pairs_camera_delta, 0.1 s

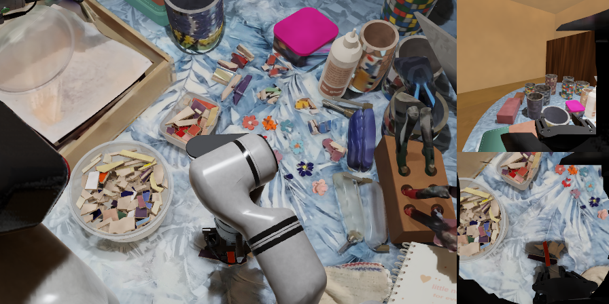R 9 157 902, -1 43 90, 100 -4 3, 25. L -205 -294 918, 82 -35 46, 53 77 -36, 62. Camera 959, 0 -41 -91

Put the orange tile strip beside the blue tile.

R: position x=-4 y=-6 z=+22 rotation rx=+1.3 ry=-1.7 rz=-5.2 grip=+1
